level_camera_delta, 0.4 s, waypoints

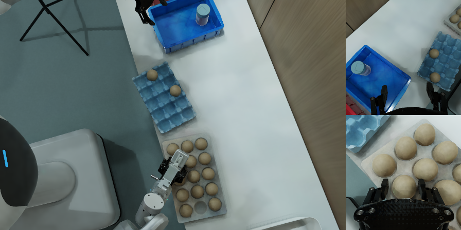R 11 1182 104, 30 76 57, 88 0 -47, 50. L -51 968 563, 57 77 -30, -48 1 -88, 71. Camera 1230, 0 97 23, 100 0 0

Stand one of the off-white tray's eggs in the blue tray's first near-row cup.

R500502501499501500484 L500500500
